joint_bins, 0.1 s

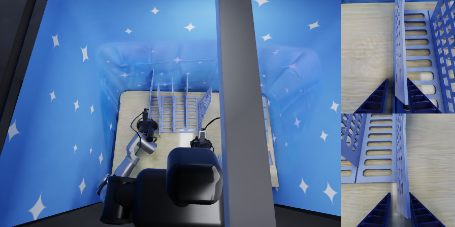R joints 7 -21 38 -120 22 62 -45, 323 -142 31, 70 1 -71, 2 -100 0, 30. L joints -7 22 -26 -106 -9 59 50, 425 181 31, 70 1 -71, 2 -100 0, 31. Camera 51 47 1318, 31 0 -95, 3 -100 1

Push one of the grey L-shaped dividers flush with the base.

128 128 128 128 128 128 128 64 128 128 128 128 128 128 128 73
